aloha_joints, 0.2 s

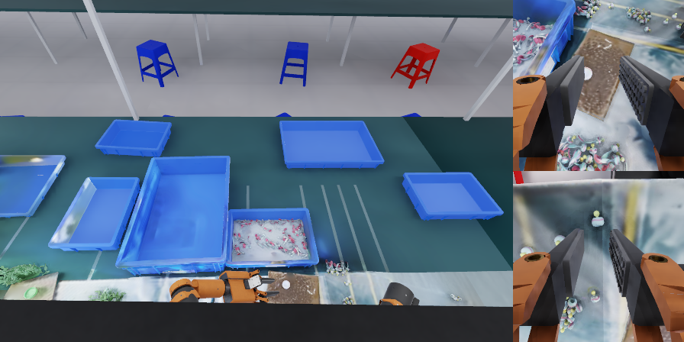R joints 110 -56 -147 -98 36 82 -129, 165 -298 36, 0 0 -100, 1 100 0, 23. L joints -80 -88 150 -98 -6 45 18, 300 -65 143, 22 -71 -67, -95 -31 1, 30. Torso joints 160. Base. Camera 52 -2 971, 67 -1 -74, 1 -100 2
[-1.388, -1.542, 2.614, -1.710, -0.097, 0.785, 0.316, 0.42, 1.928, -0.971, -2.570, -1.715, 0.628, 1.425, -2.247, 0.32, 0.160, 0.000, 0.000, 0.000]

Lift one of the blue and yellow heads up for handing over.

[-1.388, -1.542, 2.614, -1.710, -0.097, 0.785, 0.316, 0.41, 1.909, -0.976, -2.547, -1.711, 0.617, 1.427, -2.264, 0.34, 0.160, 0.000, 0.000, 0.000]
